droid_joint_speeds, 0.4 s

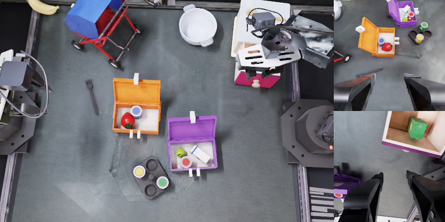R joints -35 -20 37 5 73 43, 125 -260 151, -7 5 -100, 19 -98 -6, 35. L joints -4 -54 43 6 64 -3, 1 254 263, 2 -62 -78, -100 -2 -1, 42. Camera -196 -25 939, 26 0 -97, 4 -100 1

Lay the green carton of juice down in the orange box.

[-0.66, 0.51, -0.19, 0.05, 0.11, -0.30, 0.43, 0.00, 0.00, 0.00, 0.00, 0.00, 0.00, 0.33]
